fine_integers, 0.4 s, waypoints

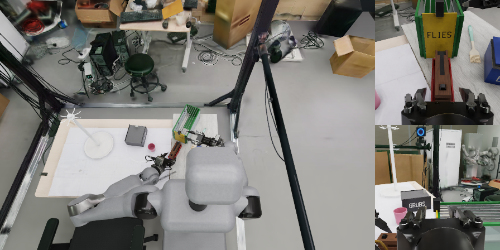R 458 56 166, 39 90 -17, 92 -40 0, 42. L 355 158 50, 66 -32 -68, -43 -90 1, 64. Camera -105 30 1365, 47 1 -88, 1 -100 -1
45849,5649,16556,-16576,-10875,-13911,4231,35461,15810,5039,26592,-5921,11493,6407

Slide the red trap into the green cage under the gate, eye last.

46957,7960,15806,-16572,-10891,-13925,4030,35022,16176,2196,25873,-5870,12748,6566
